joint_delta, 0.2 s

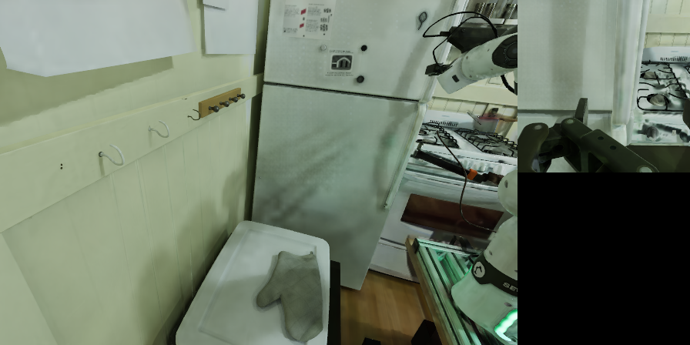R joints -62 -38 -20 -146 -124 163 -65, 528 83 825, 98 -1 -21, -1 -100 0, 89. Camera -536 468 871, 87 20 -46, 26 -96 8

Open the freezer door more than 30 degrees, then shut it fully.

R498497503497503497496500
